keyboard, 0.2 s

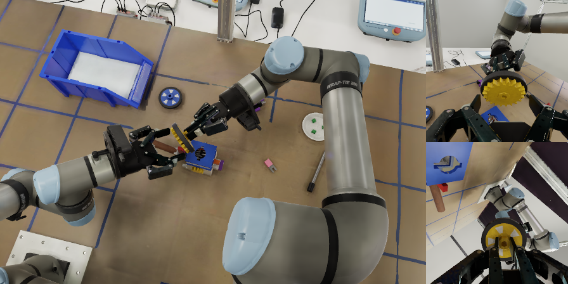R -57 679 243, -81 17 -56, 34 -64 -69, 22. L -92 685 219, 85 32 42, 50 -27 -82, 88. Camera 972, 0 95 31, 100 0 0

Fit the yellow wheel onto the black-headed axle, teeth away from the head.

R> x22 L> d1 f1 w1 x1
